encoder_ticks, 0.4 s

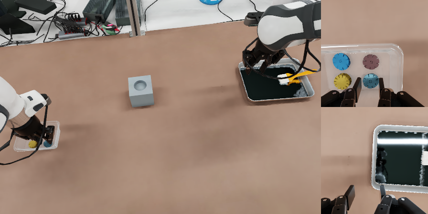R joints 11 13 -1 -122 3 136 9, 561 -410 152, 0 3 -100, 2 -100 -3, 49. L joints -11 16 -8 -141 7 157 -19, 445 374 28, -1 0 -100, -9 -100 0, 34. Camera 57 -42 799, 52 -2 -85, -11 -99 -4
2178,2194,2041,662,2084,3598,2145,49,1920,2235,1961,439,2124,3832,1831,34

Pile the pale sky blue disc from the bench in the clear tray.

2178,2194,2041,662,2084,3598,2145,49,1924,2162,1950,426,2102,3777,1838,40
